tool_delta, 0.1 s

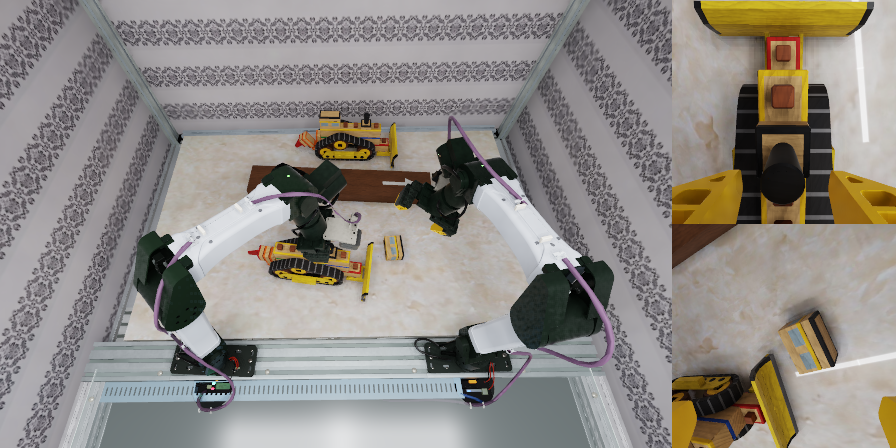R 193 683 406, -33 92 20, 84 38 -38, 93. L -32 689 328, 25 97 -4, -15 0 -99, 44. Camera 848, -1 87 49, 100 1 0

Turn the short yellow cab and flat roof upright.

R493513519499489528501 L500500492502501500501
